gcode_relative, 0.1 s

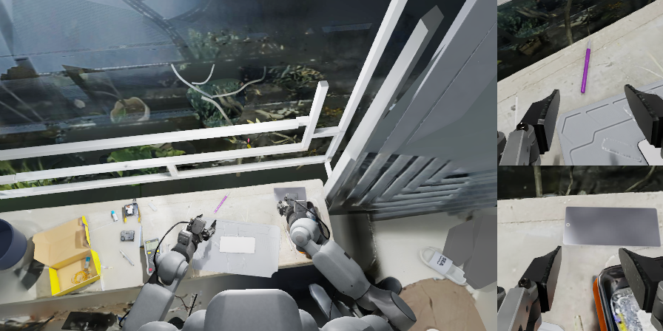R 523 -162 102, 63 5 -78, 7 -100 -1, 52. L 449 158 111, 72 -29 -63, -39 -92 -2, 56. Camera 52 10 1366, 45 -1 -89, -1 -100 1

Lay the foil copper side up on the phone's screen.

T1 G91 G1 X8.7 Y5.7 Z-6.1 A0.0 B1.0 C-0.2 S41.1
T2 G91 G1 X11.8 Y-4.6 Z-7.5 A1.1 B1.5 C-1.5 S46.0
